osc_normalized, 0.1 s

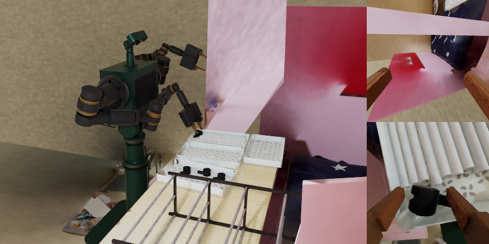R 309 210 46, 47 5 -88, -20 -97 -16, 44. L 254 497 373, 94 1 -35, -35 2 -94, 72. Camera 897 -1678 814, -32 88 -34, 94 34 0

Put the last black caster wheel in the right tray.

[0.005, 0.007, -0.027, 0.000, 0.000, 0.000, -0.20, 0.000, 0.000, 0.000, 0.000, 0.000, 0.000, -0.98]
